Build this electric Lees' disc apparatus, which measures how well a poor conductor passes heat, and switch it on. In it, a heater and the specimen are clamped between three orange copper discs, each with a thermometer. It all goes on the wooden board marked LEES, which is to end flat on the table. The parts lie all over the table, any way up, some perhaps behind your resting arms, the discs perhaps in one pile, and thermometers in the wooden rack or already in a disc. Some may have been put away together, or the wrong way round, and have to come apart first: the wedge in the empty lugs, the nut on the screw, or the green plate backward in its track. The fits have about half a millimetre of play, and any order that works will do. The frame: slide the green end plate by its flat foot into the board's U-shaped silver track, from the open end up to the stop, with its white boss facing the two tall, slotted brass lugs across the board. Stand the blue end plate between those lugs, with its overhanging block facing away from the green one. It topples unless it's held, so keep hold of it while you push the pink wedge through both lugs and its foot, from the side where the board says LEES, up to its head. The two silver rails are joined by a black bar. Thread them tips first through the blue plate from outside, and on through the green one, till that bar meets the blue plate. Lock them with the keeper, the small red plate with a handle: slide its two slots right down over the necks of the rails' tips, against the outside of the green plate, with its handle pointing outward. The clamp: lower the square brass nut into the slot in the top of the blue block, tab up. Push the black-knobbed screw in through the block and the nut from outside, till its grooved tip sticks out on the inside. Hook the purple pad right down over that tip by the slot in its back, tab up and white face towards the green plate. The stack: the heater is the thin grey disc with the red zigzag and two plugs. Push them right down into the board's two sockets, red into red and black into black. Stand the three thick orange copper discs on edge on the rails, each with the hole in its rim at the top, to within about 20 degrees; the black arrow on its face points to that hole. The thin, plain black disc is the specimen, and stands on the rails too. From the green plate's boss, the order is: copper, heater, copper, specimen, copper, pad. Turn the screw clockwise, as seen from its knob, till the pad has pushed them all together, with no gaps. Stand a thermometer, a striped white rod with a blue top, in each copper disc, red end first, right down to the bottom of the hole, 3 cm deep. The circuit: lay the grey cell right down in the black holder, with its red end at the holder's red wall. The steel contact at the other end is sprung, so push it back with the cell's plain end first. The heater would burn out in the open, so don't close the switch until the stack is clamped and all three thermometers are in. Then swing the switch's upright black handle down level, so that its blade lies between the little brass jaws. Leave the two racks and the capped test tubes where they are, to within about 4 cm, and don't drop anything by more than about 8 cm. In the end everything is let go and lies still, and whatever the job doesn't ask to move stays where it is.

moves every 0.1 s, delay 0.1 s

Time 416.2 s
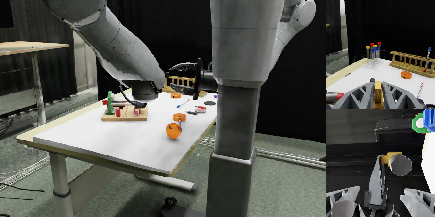C519 R507556490401492493493600494054e618499509 L484553495496513599600497504007e459489380

R519512516505502493500e517489484
R516509513504502495500e513491488
R510505507502501497500e508495492
R505502504e503497496
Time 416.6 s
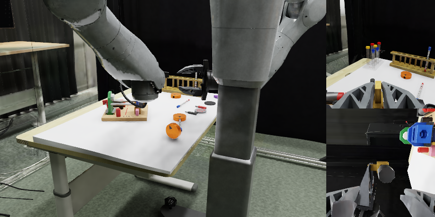C519 R513560495400500495500600500054e623496504 L484553495496513599600497504007e459489380

R502501501
hold
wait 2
R494500499
R488500499
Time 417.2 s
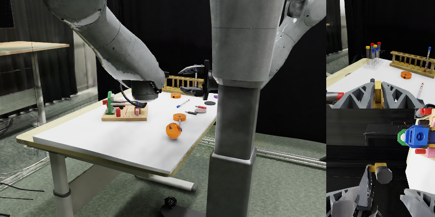C519 R513561495400501495501600500054e623496503 L484553495496513599600497504007e459489380

R484498499
R486498499
R486498498
R486499498
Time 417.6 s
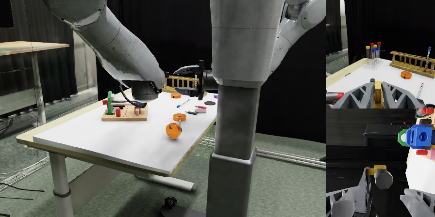C519 R508561495400501495501600500054e622499503 L484553495496513599600497504007e459489380

R486498498
R487498499
R490498499
R491499499
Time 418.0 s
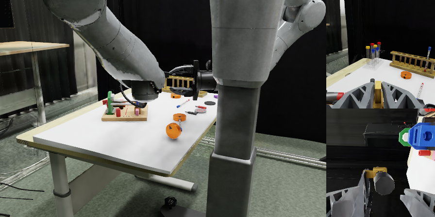C519 R503560495400501495501600500054e620501503 L484553495496513599600497504007e459489380

R491499498
R491499498
R492499499
R492499499
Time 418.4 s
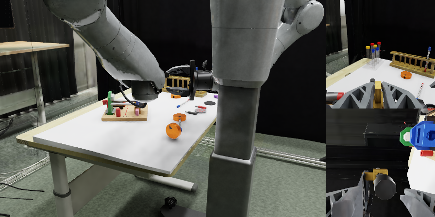C519 R500560494400501495501600500054e619503502 L484553495496513599600497504007e459489380

R494500499
R495500499
R495500499
R495500499
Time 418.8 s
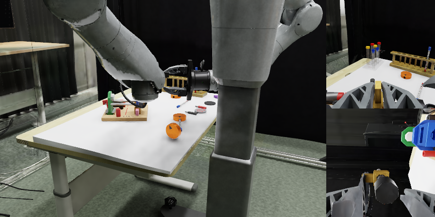C519 R498560494400500495500600500054e618504502 L484553495496513599600497504007e459489380

R496500499
R496500499
R496500499
R495500499
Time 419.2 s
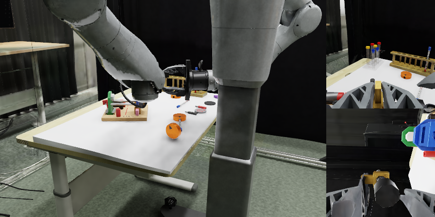C519 R496560494400500495500600500054e617505502 L484553495496513599600497504007e459489380

R495500499
R496500499
R496500499
R496501499
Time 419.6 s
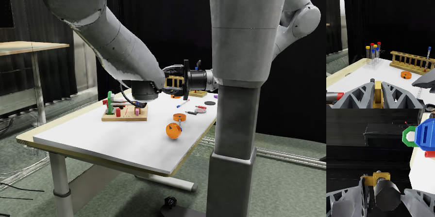C519 R495560494400500495500600500054e616506502 L484553495496513599600497504007e459489380

R496501499
R497501500
hold
hold
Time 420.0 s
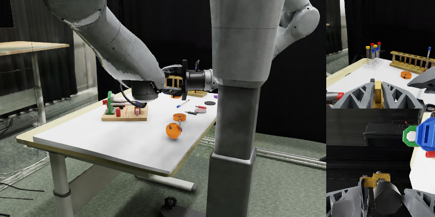C519 R494560494400500495500600500054e616506502 L484553495496513599600497504007e459489380

R500501500500500500460
R500501499500500500460
R500500499500500500460
R500500499500500500474
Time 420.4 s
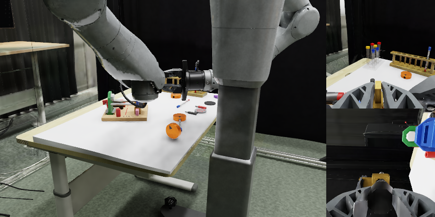C519 R494560494400500495500600500028e616506502 L484553495496513599600497504007e459489380

R500500499500500500473
R500500499500500500473
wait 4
R500500500517499501490
R500500500534499502490
R500500500540500502490
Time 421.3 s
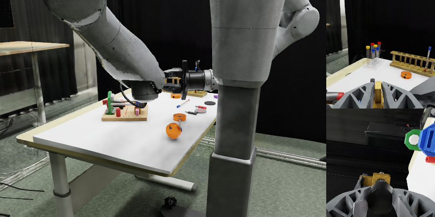C519 R494560494400500495499597525028e616506502 L484553495496513599600497505007e459489380

R501500500540500502490
R501500500539500502490
R501500500540500502490
R501500500540500502490
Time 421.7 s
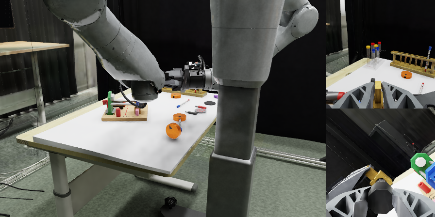C519 R494560494400500495496565576028e616505504 L484554495496513599600497505007e459489380

R501500501539500502490
R501500501539500502490
R501500501540501502490
R501500501540501502490
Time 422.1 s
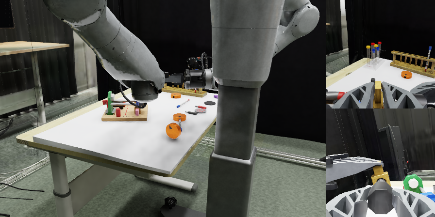C519 R494560493400500494494510599028e617506501 L484554495496513599600497505007e459489380

R501500502539501502490
R501501502539501502490
R501501503539501502490
R501501503540501502490
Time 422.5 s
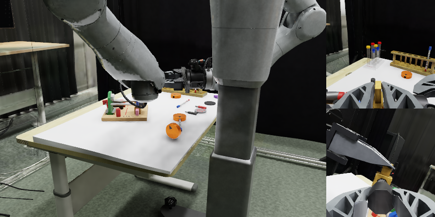C519 R494560493400500494495446584028e619508491 L484554495496513599600497505007e459489380

R501501503540501502490
R501501503540501502490
R501501503539501502490
R501500503540501502490
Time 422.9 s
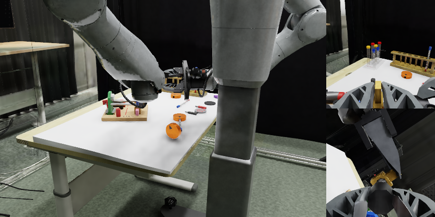C519 R494560493400500494497411546028e619509486 L484554495496513599600497505007e459489380

R501500503540501502490
R500500503540501502490
R500500503540500502490
R500500503540500502490
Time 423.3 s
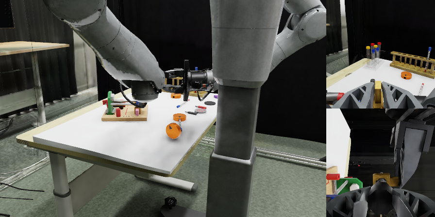C519 R495560493400500494500401487028e619509487 L484553495496513599600497505007e459489380

R500500502540500503490
R500500502540500503490
R500500502540500502490
R500499502523500501490
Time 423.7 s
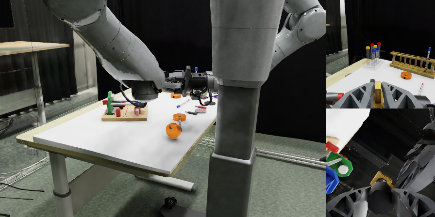C519 R495560493400501494504426433028e619509489 L484553495496513599600497504007e459489380

R499499502506500501490
R499499502
R499499502
R499499502
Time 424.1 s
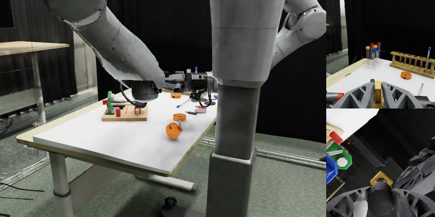C519 R495560493400500494504429430028e619508490 L484553495496513599600497505007e459488380

R499499502
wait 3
R500499501504501500490 L500501501492500500494
R500499501508501500490 L499501503485500499494
R500498501509500501490 L500499504483500499494
R500498500509500501490 L500498503484500500494
R500498501510500501490 L500499504484501500494
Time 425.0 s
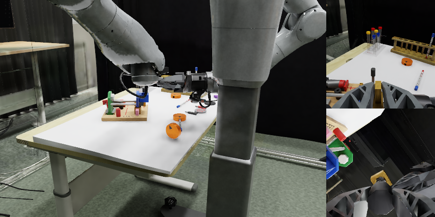C519 R495561493400501494504438421028e619508490 L484554496496535593600497506007e456481382

R500498501509500501490 L500499504484501499494
R501498501509501502490 L499498505483500499494
R500498501510501502490 L499499505483500499494
R500498501509501501490 L499499505484500500494
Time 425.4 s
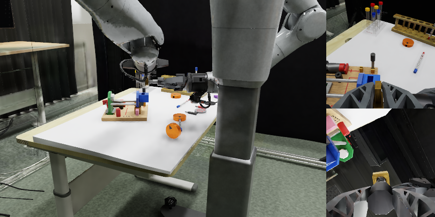C519 R496561493400501494505452413028e619508490 L484556497497560580600496506007e454472388

R500498501509500501490 L499499505484500500494
R500498502509500501490 L499500505484500499494
R500498502509501501490 L499500505485501499494e501491518
R500498502506501501490 L499499504491501500494e501497511
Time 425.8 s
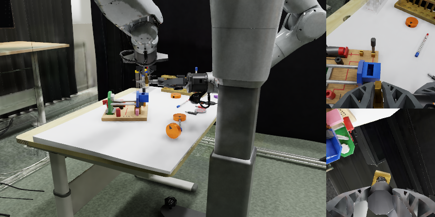C519 R496561493400501494506462408028e619508490 L484556498498576565600497506007e454467394

R500498502506501501490 L499499504490500500494
R500499501508500500490 L499501503486499499494
R500498502505501501490 L499499505491500500494
R500498502505501501490 L499499505491500500494
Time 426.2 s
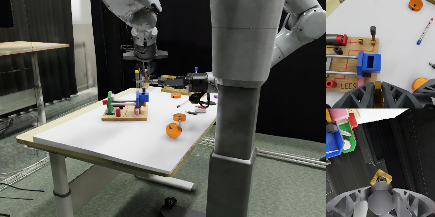C519 R496560494400500494505470405028e619508490 L484557499499585553600497507007e455464401

R501500500507500500490 L499502502487500499494
R501498502506501501490 L499500504491500500494
R500499502506501501490 L498500504490500500494
R500499500507500500490 L498502502486500499494
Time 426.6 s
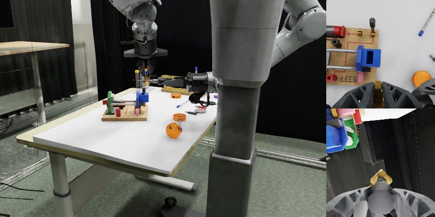C519 R496561493400501494506479402028e619508489 L484558499500592538600497507007e457462409

R500498502505501501490 L498500504490499500494
R501499502506501501490 L498500504491499500494
R501500501508500501490 L498502502487500499494
R500499502505501500490 L498501504490500500494
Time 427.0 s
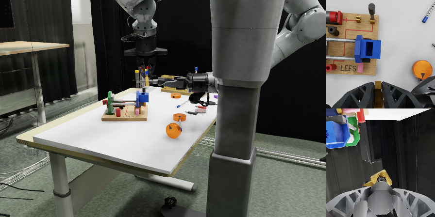C519 R496560493400500494506490401028e619509488 L484559499501598520600497507007e460460417

R500499502 L497499504497499500494
L498499502e502494503
Le501494502
L498499501
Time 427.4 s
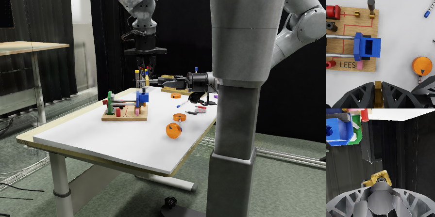C519 R496560494400501495505491401028e619509488 L484559500502598518600497508007e462459421

L498499501
L498499501
L498499501
L498500501
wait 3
R501500501
R502501501
R503501500
R504501500
